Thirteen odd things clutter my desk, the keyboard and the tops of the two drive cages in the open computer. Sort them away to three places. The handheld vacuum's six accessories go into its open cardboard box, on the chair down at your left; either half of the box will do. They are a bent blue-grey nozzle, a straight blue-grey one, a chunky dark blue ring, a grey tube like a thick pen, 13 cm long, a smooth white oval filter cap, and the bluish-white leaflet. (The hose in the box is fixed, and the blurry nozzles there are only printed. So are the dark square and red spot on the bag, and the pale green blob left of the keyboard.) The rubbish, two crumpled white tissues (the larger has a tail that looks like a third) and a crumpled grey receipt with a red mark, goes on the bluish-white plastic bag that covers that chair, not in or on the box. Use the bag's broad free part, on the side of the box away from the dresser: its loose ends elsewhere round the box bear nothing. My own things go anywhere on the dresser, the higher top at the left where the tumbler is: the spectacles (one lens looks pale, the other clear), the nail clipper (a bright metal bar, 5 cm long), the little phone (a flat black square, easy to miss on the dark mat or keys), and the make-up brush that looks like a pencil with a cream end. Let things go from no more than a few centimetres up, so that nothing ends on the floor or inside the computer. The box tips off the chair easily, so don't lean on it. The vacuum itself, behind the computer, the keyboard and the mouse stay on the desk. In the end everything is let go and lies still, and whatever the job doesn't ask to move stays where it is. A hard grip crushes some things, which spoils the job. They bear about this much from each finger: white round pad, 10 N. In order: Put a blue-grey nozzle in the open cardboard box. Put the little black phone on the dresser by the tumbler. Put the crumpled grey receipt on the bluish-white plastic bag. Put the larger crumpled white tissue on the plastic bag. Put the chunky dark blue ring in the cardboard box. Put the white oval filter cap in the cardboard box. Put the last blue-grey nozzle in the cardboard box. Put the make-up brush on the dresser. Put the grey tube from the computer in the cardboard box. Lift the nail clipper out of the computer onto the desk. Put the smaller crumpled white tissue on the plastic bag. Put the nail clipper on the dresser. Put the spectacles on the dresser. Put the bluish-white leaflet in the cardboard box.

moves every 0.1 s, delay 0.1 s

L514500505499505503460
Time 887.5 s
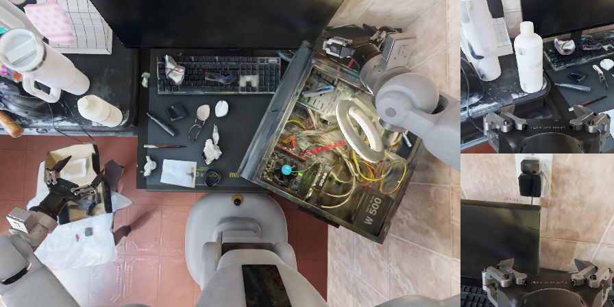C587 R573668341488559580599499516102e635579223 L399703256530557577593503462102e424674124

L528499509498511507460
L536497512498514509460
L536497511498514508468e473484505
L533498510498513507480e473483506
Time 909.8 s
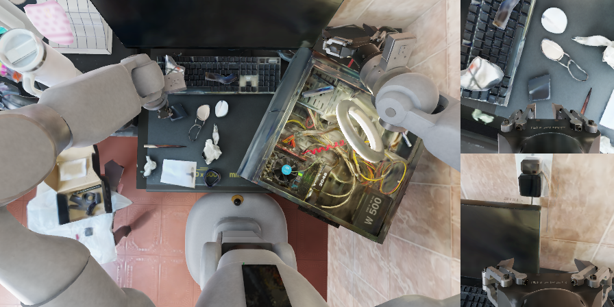C587 R573668341488559580599499516102e635579223 L454721297502600501528501404029e431573247

L504508505
L505508504e513504507
L504506504e513502506
L501504504
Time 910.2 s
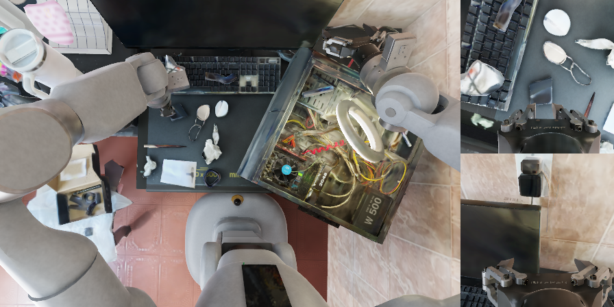C587 R573668341488559580599499516102e635579223 L456724298502600501528500404029e434575249

L501505503
L502505503
L503505504499500499500
L503503503
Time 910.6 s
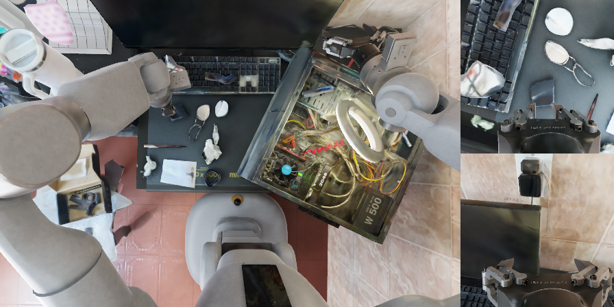C587 R573668341488559580599499516102e635579223 L456726299502600501528500404029e436576251

L502501503
L502499501
L502499501
L502500501
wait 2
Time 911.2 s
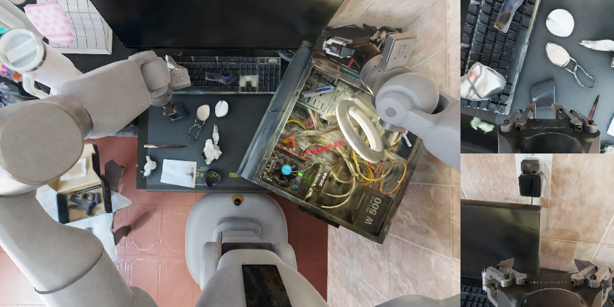C587 R573668341488559580599499516102e635579223 L456727300503600500528500404029e436578251

hold
hold
L500507500500499500540
L501513499500497500540
L500517498500497500538
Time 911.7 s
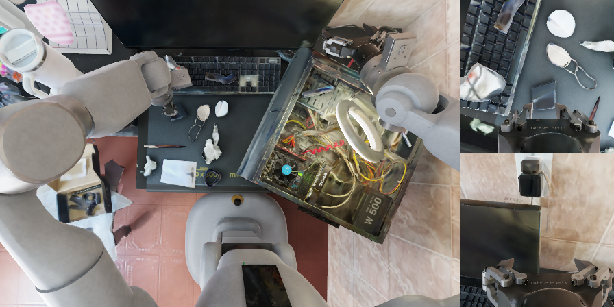C587 R573668341488559580599499516102e635579223 L457727300503600500528500404039e436578252

L500517499500497501519
L499517500500497501509
L500516500500497500500
L499510500
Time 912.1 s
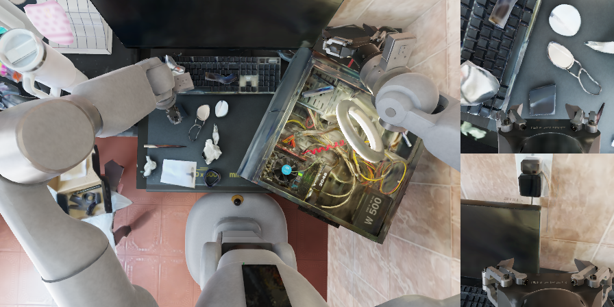C587 R573668341488559580599499516102e635579223 L457735299502600500533499405077e437584254

L499508500e505504503
L498508501e506504503
L497510500
L497508500
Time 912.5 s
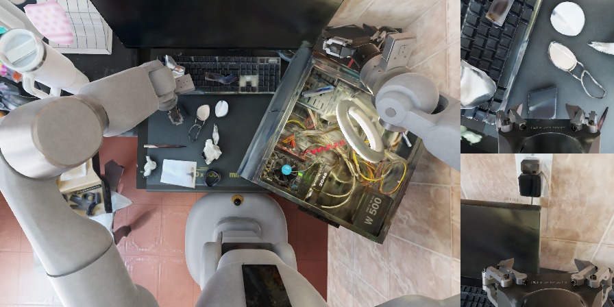C587 R573668341488559580599499516102e635579223 L458739299503600500534499406077e438586255

L498506501
L499506501
L499506501
L499506500
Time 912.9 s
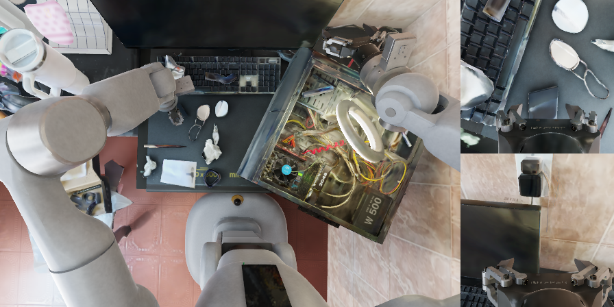C587 R573668341488559580599499516102e635579223 L457741299503600500534499406077e438588256

L500504501
hold
hold
hold
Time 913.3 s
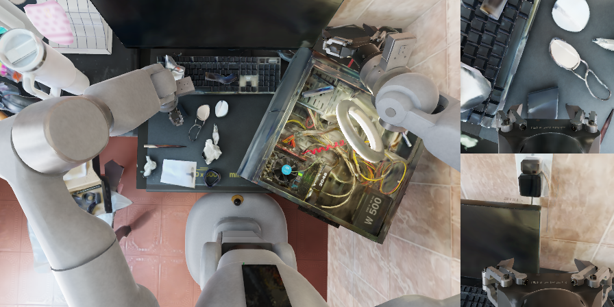C587 R573668341488559580599499516102e635579223 L457743299503600500534499406077e439590257

hold
L500500501501500500460
L499500500500500500460
L500500498500500500460
L499500500500500500460
